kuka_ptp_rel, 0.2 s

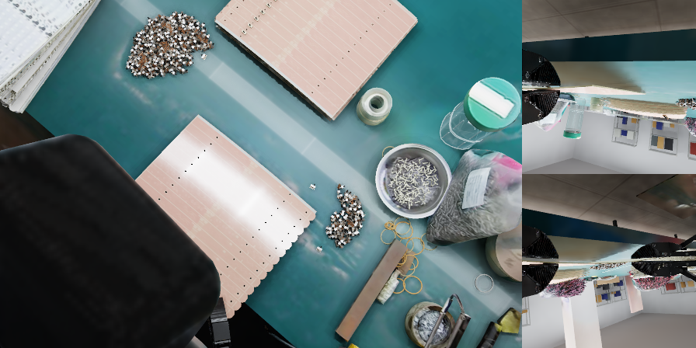R joints 30 -20 31 -59 99 -11 -63, 58 -55 45, 65 75 -12, 21 -3 98, 5. L joints 41 9 -20 -59 93 -1 -66, 62 129 44, 93 -31 -18, 21 6 98, 4. Camera 133 -92 1158, 13 11 -99, 65 -76 0

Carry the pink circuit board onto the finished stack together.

R: PTP_REL {A1 4.57, A2 -4.65, A3 0.92, A4 -11.64, A5 -2.97, A6 1.96, A7 4.48}
R: GRIP(0.0)
L: PTP_REL {A1 3.79, A2 3.53, A3 -2.37, A4 -8.86, A5 3.28, A6 -1.15, A7 1.46}
L: GRIP(0.0)
